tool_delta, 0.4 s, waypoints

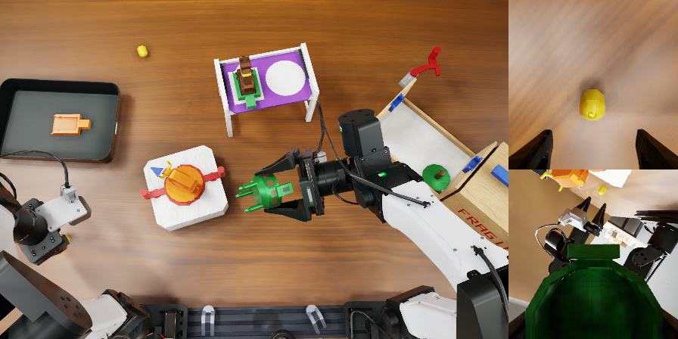R 21 720 190, -96 26 -14, 25 48 -84, 64. L -396 848 129, -2 100 0, 62 1 -79, 56. Camera 903, 0 95 30, 100 0 0

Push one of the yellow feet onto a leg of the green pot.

R500500500500500500487 L507503540498504496501
